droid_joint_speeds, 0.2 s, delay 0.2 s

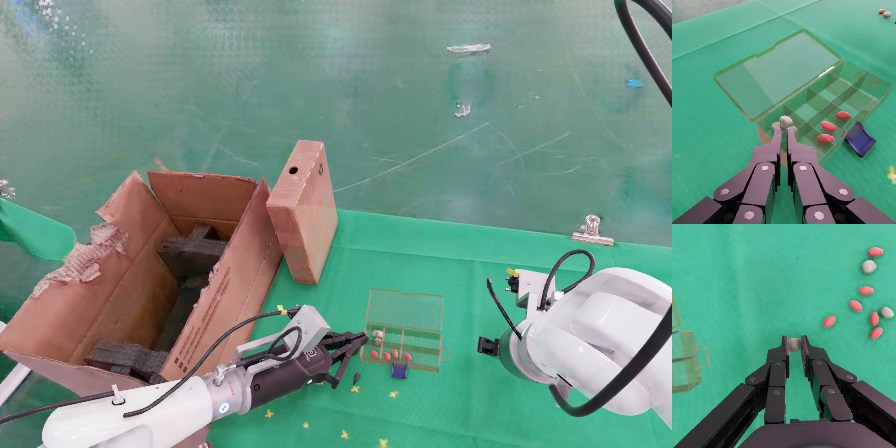R joints 83 -83 -76 59 -139 -69 149, 546 -107 42, 38 -3 -93, -9 -100 0, 13. L joints -46 64 20 -34 64 45 21, 533 141 40, 64 -57 -52, -66 -75 0, 4. Camera 227 28 725, 62 24 -75, 22 -97 -12

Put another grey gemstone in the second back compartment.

[-0.13, 0.09, -0.13, 0.43, -0.24, 0.22, -0.07, 1.00, 0.00, 0.00, 0.00, 0.00, 0.00, 0.00, 0.00, 0.97]
